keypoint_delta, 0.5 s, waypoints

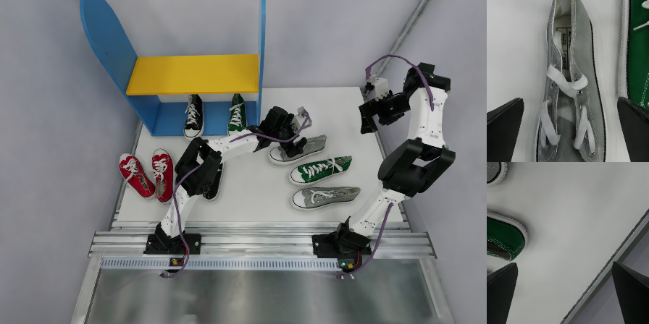R 459 672 506, -23 89 39, 87 1 50, 85. L 199 763 491, 84 48 24, 28 -2 -96, 85. Camera 859, -2 88 47, 100 3 0

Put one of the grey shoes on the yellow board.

R500500500496500498504500502 L501543500503493497503488507
